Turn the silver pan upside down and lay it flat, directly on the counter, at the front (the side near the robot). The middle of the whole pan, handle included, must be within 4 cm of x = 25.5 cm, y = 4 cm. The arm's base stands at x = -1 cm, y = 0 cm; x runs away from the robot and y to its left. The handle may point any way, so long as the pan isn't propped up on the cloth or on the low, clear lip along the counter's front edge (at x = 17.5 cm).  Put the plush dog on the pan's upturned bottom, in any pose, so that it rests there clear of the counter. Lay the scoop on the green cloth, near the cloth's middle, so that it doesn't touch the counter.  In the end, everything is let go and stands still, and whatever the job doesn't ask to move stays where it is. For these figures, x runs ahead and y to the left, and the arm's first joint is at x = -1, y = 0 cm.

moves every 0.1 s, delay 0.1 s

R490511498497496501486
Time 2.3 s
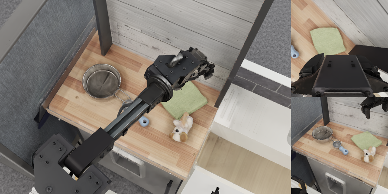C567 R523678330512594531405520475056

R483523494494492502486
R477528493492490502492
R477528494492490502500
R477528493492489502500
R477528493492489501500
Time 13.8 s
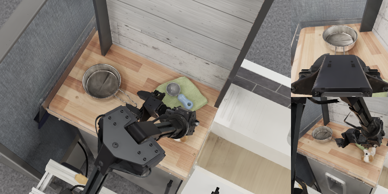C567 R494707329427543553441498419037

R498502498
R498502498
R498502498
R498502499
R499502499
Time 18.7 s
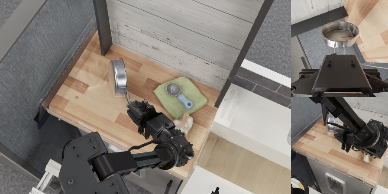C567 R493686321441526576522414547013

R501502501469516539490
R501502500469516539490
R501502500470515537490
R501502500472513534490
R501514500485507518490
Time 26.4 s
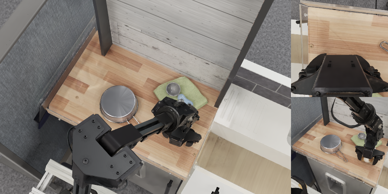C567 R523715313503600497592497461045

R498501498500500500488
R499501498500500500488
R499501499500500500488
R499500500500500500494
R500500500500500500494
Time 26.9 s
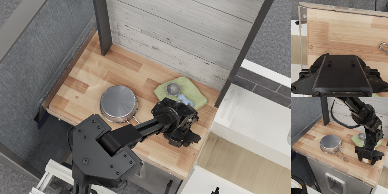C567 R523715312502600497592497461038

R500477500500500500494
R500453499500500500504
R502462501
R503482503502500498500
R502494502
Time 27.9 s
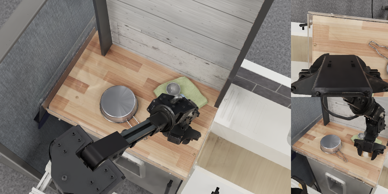C567 R521705311501600496592498461038

hold
hold
R487499507501494500500
R473500513500489500500
R471500514500488499500
R468500515500486499500
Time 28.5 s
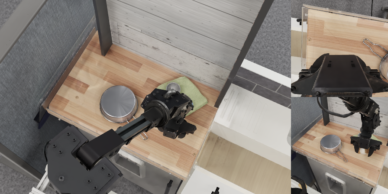C567 R517704315502600497595497469038

R466501515500485500500
R469500514501487500500
R469500514501488500500
R467500515501487499500
R469501514501487499500
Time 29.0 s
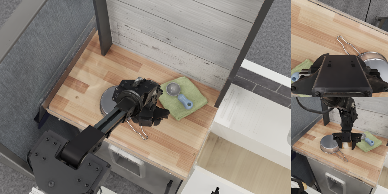C567 R502704322502600496600498491038

R469504514501486500500
R468506515501486500500
R470507514500487499500
R483510507500493499500
R493515502
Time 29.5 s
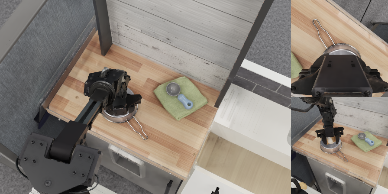C567 R488704328503600498599497511038

R499511500500500500519
R499507498500500500519
R499504499500500500513
R499503498
R499503498
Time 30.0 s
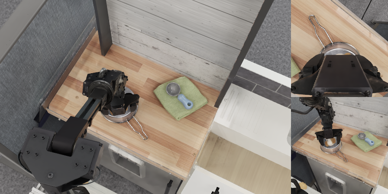C567 R487707330504600499599497513055

R499503498
R499502499
R499478499
R499455500
R500440501
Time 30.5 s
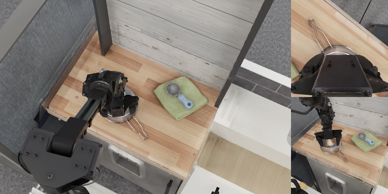C567 R486705327502600495599498513055

R501434505504500499500
R501458503503500499500
R501482504503499499500
R500495500
R500496500
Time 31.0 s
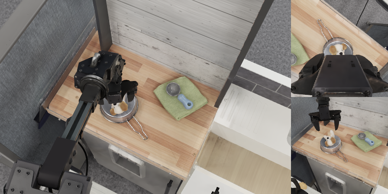C567 R486687328503600497599498512055

R500496500
R500497500
R500497501
R500498500
hold
hold
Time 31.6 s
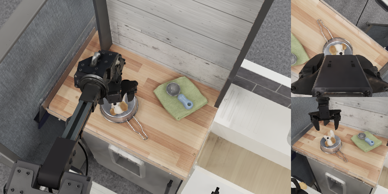C567 R486687328502600496599498512055

hold
hold
hold
hold
hold
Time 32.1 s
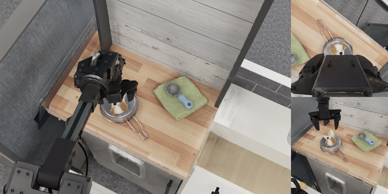C567 R486686328502600497599498512055

hold
hold
hold
hold
hold
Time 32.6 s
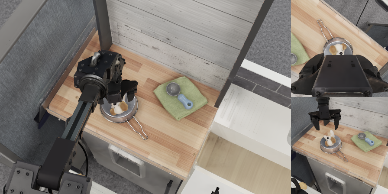C567 R486686328503600497599498512055

done
